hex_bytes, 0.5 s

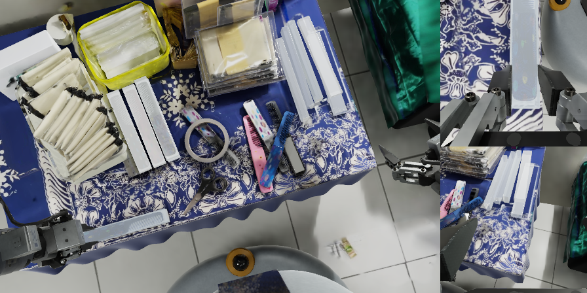R 328 963 217, -40 61 68, 87 2 49, 98. L -256 1119 40, 51 85 15, 29 0 -96, 27. Camera 1153, 0 98 20, 100 0 0

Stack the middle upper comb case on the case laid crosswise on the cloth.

8008008008008008000007EF80380E7F980380291F
